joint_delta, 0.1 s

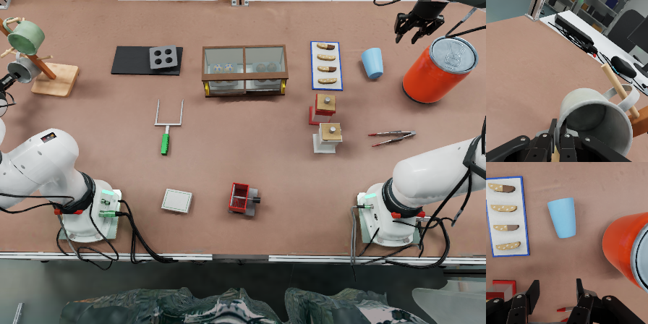R joints 9 -7 -13 -128 -1 120 1, 499 -561 278, 0 0 -100, -7 -100 0, 50. L joints 43 25 8 -131 -111 128 117, 483 901 90, 88 -5 -47, 23 -83 51, 8. Camera -234 -27 1034, 36 1 -93, 1 -100 -1

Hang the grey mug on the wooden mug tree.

R500500500500500500500499 L498507500506499504499492
